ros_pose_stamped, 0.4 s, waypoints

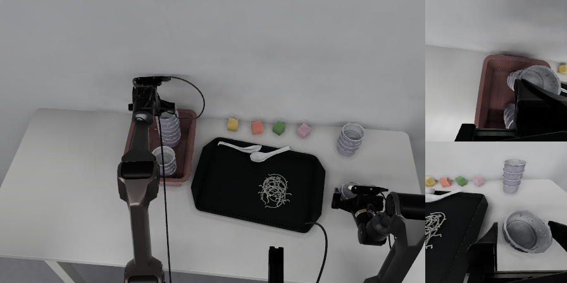R 354 -303 49, 86 -1 -50, -1 -100 0, 99. L 550 353 172, 48 4 -88, 9 -100 0, 5. Camera -322 98 1237, 58 4 -81, 7 -100 0
right_pose: {position: {x: 0.3539, y: -0.3028, z: 0.0491}, orientation: {x: 0.867, y: -0.004, z: 0.498, w: 0.001}}
right_gripper: {position: 0.0986}
left_pose: {position: {x: 0.5505, y: 0.3527, z: 0.1721}, orientation: {x: -0.968, y: -0.044, z: -0.247, w: 0.012}}
left_gripper: {position: 0.0046}

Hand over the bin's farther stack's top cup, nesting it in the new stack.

right_pose: {position: {x: 0.3455, y: -0.3027, z: 0.0953}, orientation: {x: 0.868, y: -0.004, z: 0.496, w: 0.001}}
right_gripper: {position: 0.0994}
left_pose: {position: {x: 0.5466, y: 0.3445, z: 0.2256}, orientation: {x: -0.962, y: -0.032, z: -0.270, w: 0.009}}
left_gripper: {position: 0.0000}
